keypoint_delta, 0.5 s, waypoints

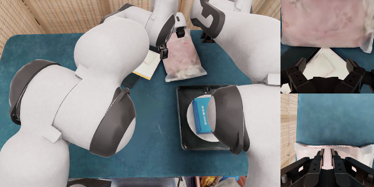R 276 747 549, -11 99 11, 19 13 -97, 15. L 72 759 501, 2 100 5, 23 4 -97, 85. Camera 847, -2 94 35, 100 2 0

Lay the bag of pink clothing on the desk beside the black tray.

R506562510498499501498500502 L505563508499502500497498508
